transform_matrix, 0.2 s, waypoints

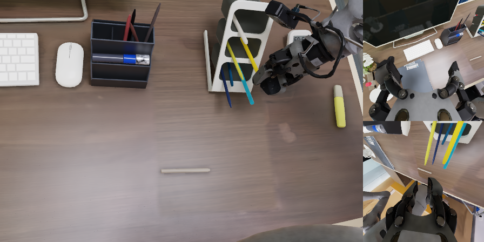R 406 -149 191, -13 53 -84, -10 -85 -52, 23. L 357 450 368, 77 -29 -57, -37 -93 -3, 121. Camera 155 185 802, 27 -24 -93, -12 -97 22
right matrix: 0.986 -0.102 -0.132 0.406 -0.016 -0.847 0.532 -0.149 -0.166 -0.522 -0.836 0.191; gripper: 0.023
left matrix: 0.523 -0.373 0.766 0.357 -0.240 -0.927 -0.287 0.450 0.818 -0.034 -0.575 0.368; gripper: 0.121

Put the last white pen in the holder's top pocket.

right matrix: 0.987 -0.020 -0.160 0.388 0.062 -0.869 0.490 -0.125 -0.149 -0.494 -0.857 0.189; gripper: 0.025
